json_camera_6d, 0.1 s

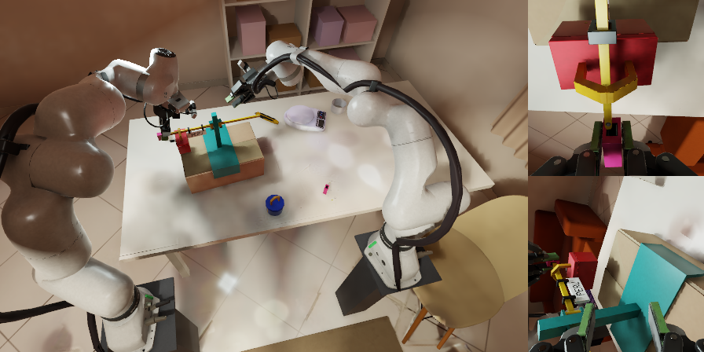R -141 -319 1233, -80 57 21, 34 13 93, 50. L -389 -160 1115, -26 63 74, 31 77 -55, 17. Camera 1084, 0 -59 -81
{"right": {"position": [-0.141, -0.319, 1.233], "rotation": [-0.503, -0.812, 0.298, 0.337, 0.133, 0.932], "gripper": 0.050}, "left": {"position": [-0.389, -0.160, 1.115], "rotation": [0.915, -0.087, 0.393, 0.311, 0.773, -0.552], "gripper": 0.017}}

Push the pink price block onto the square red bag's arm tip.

{"right": {"position": [-0.141, -0.319, 1.233], "rotation": [-0.502, -0.811, 0.299, 0.338, 0.134, 0.932], "gripper": 0.050}, "left": {"position": [-0.385, -0.161, 1.117], "rotation": [0.916, -0.089, 0.392, 0.312, 0.771, -0.555], "gripper": 0.000}}
